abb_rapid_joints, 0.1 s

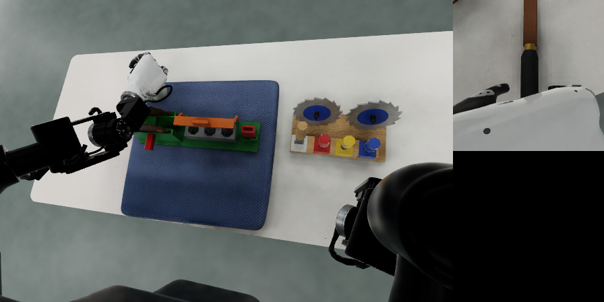R joints 99 -9 -75 105 101 -36 0, 231 -357 43, 38 3 -92, -44 -87 -21, 46, tips -36 111 224, -29 173 204, -40 120 159, -60 125 150, -80 130 142. L joints -76 28 16 -77 128 -28 29, 552 263 141, 34 46 -82, 82 -57 2, 89, tips 34 87 227, 23 195 200, 41 123 159, 61 128 151, 82 135 145. Camera 228 -136 745, 22 23 -95, 14 -97 -20
T_ROB_R: MoveAbsJ [99.0,-8.7,-74.9,105.4,101.1,-36.2,-0.4], vmax, fine, tool0;
T_ROB_R: g_MoveTo 46.0;
T_ROB_R: Set_thumb [-35.9,110.7,224.2];
T_ROB_R: Set_index [-29.1,173.1,204.1];
T_ROB_R: Set_middle [-39.5,119.9,158.6];
T_ROB_R: Set_ring [-60.1,124.9,150.0];
T_ROB_R: Set_little [-80.2,129.9,142.0];
T_ROB_L: MoveAbsJ [-75.9,28.0,15.7,-77.3,127.8,-28.0,28.7], vmax, fine, tool0;
T_ROB_L: g_MoveTo 89.0;
T_ROB_L: Set_thumb [34.2,87.1,226.8];
T_ROB_L: Set_index [23.2,195.3,200.2];
T_ROB_L: Set_middle [41.0,122.8,159.3];
T_ROB_L: Set_ring [61.4,127.9,151.2];
T_ROB_L: Set_little [81.8,134.7,144.8];

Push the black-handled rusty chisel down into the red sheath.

T_ROB_R: g_MoveTo 44.0;
T_ROB_R: Set_thumb [-35.9,110.0,224.3];
T_ROB_R: Set_index [-29.0,173.4,204.1];
T_ROB_L: MoveAbsJ [-77.4,29.0,14.8,-80.2,126.8,-30.2,29.4], vmax, fine, tool0;
T_ROB_L: g_MoveTo 92.7;
T_ROB_L: Set_thumb [34.3,88.0,226.9];
T_ROB_L: Set_index [23.6,194.5,200.7];
